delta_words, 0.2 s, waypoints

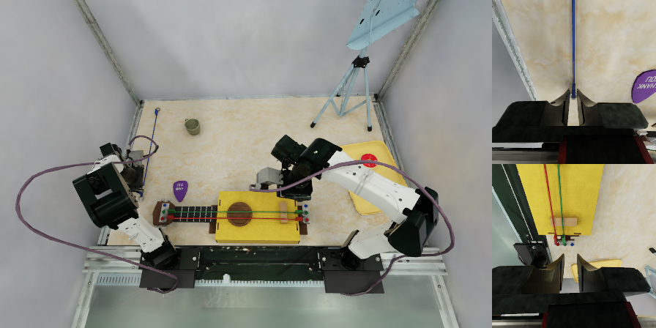R 130 778 325, -20 98 1, 3 0 100, 25. L -463 938 428, -1 97 26, 100 1 3, 14. Camera 960, -4 87 50, 100 4 0

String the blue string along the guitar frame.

R right 0 tipaway 0 open 1 L close 14
